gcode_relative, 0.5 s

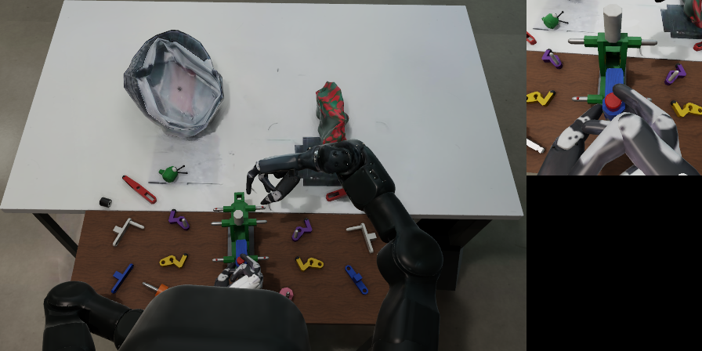R 484 -8 186, -74 62 -26, 65 76 0, 32, tips -75 87 152, -81 139 161, -83 101 130, -110 121 131, -96 103 84. L 350 15 141, 71 7 -70, 11 -99 1, 22, tips 65 98 154, 69 143 159, 74 111 130, 101 133 132, 88 112 84. Camera 28 -40 1102, 49 2 -87, 5 -100 1

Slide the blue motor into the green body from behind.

T1 G91 G1 X0.4 Y-0.3 Z-0.1 A0.0 B0.0 C0.0 S38.9
T2 G91 G1 X4.0 Y2.1 Z-4.1 A-0.1 B-0.7 C0.1 S0.0
